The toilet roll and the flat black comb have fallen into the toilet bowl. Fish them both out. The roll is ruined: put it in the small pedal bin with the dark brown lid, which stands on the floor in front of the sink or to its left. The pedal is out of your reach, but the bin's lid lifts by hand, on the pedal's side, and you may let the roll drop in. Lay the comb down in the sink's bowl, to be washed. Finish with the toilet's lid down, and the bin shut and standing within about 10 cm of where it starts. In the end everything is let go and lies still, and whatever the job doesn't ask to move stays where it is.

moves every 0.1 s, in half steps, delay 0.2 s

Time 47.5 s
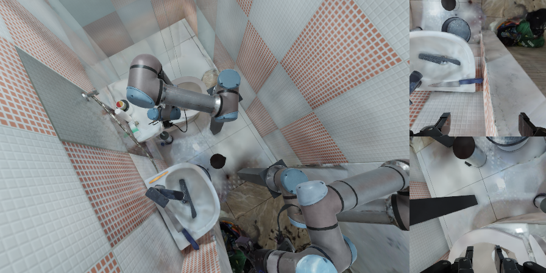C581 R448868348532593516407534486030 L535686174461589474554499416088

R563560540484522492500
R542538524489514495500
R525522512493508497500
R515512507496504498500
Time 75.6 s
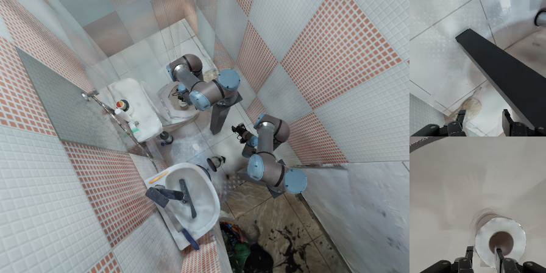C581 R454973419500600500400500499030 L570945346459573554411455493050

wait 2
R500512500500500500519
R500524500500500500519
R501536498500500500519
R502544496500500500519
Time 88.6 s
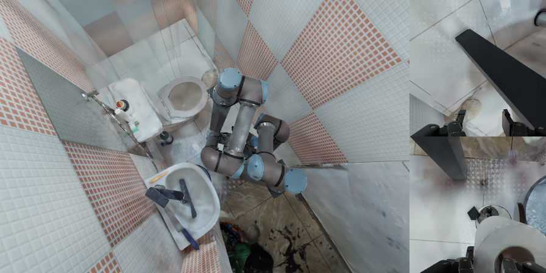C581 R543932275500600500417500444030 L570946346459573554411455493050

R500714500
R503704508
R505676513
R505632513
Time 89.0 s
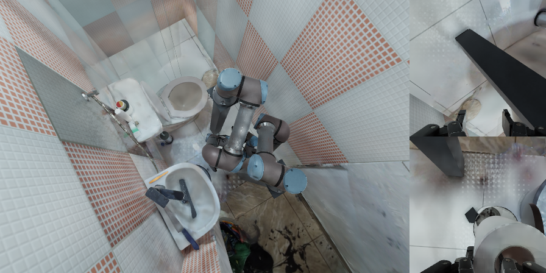C581 R543955274500600500417500444030 L570946346459573554411455493050

R504586511
R501550507
R501526503
R501512503
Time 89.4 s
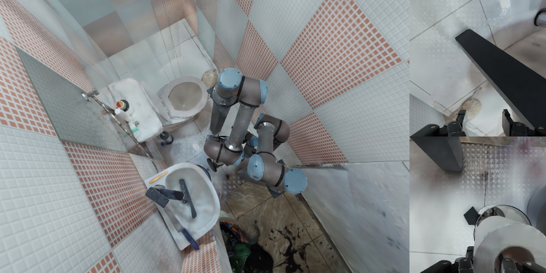C581 R543973276500600500417500444030 L570946346459573554411455493050

R500506500
hold
hold
hold
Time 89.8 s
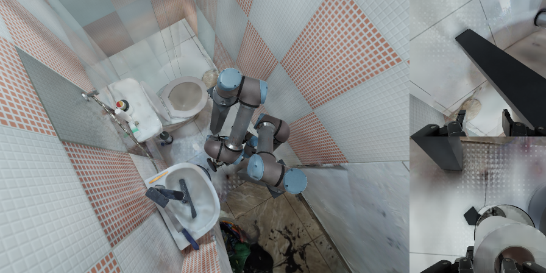C581 R543975276500600500417500444030 L570946346459573554411455493050

R498510499
R495522496
R494532495
R493536492
R491538491
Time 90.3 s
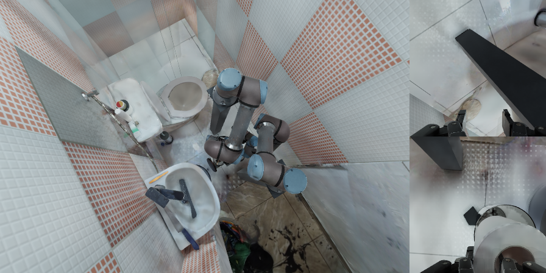C581 R543976276501600500417500444030 L570946346459573554411455493050

R491536491
R491532491
R494530495
R494528495
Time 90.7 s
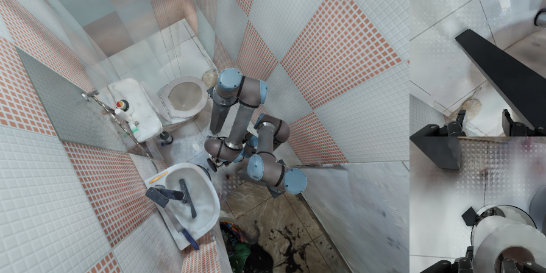C581 R542981275500600500417500444030 L570946346459573554411455493050

R495526497
R495524497
R496522498
R496520498
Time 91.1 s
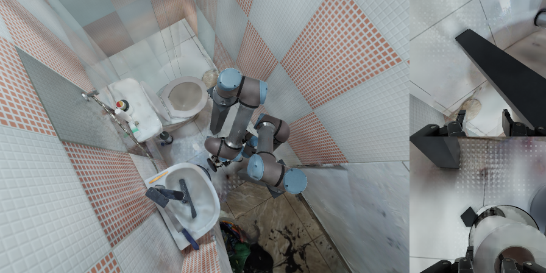C581 R542984274501600500417500444030 L570946346459573554411455493050

R496518498
R496516498
R496514498
R496512498
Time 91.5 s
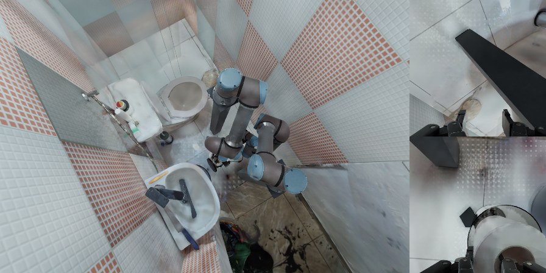C581 R541987274501600500417500444030 L570946346459573554411455493050

R496510498
R498510499
R498508499
R498508499
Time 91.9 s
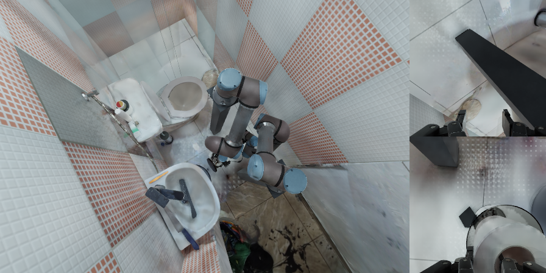C581 R541988274501600500417500444030 L570946346459573554411455493050

R498508499
R498508499
R496508498
R496508498
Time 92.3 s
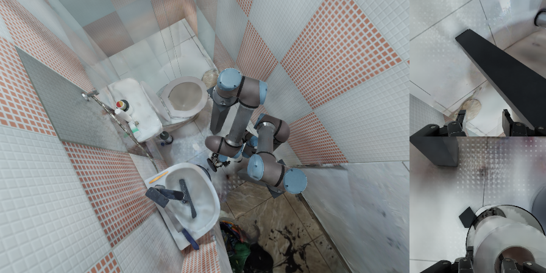C581 R541990274501600500417500444030 L570946346459573554411455493050

R496508498
R498508499
R498508499
R498506499
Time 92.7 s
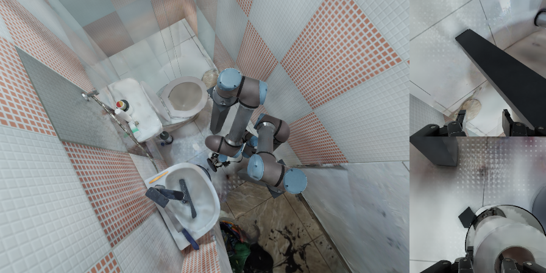C581 R541991274501600500417500444030 L570946346459573554411455493050

R498504499500500500520
R498502499500500500520
R498502499500500500520
R498500499500500500520
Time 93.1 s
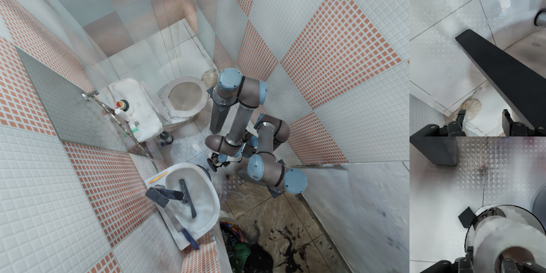C581 R541991274501600500417500444030 L570946346459573554411455493050

R498500499500500500520
hold
hold
hold
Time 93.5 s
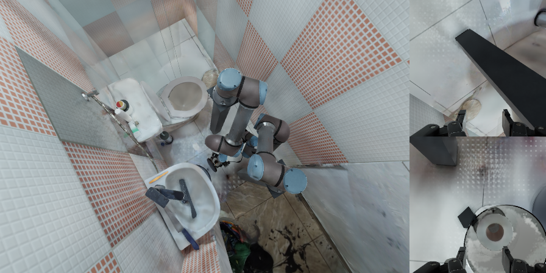C581 R541992273501600500417500444050 L570946346459573554411455493050

hold
hold
hold
hold
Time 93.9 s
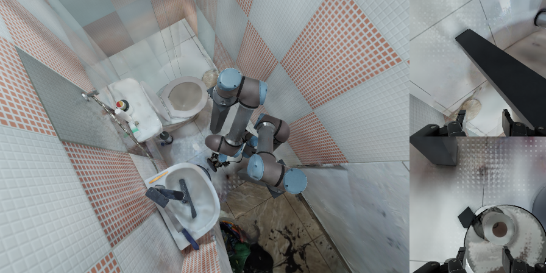C581 R541992274501600500417500444050 L570946346459573554411455493050

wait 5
R501488498
R501476498
R499464497
R500456496
R500452496
R500452496
R502450496
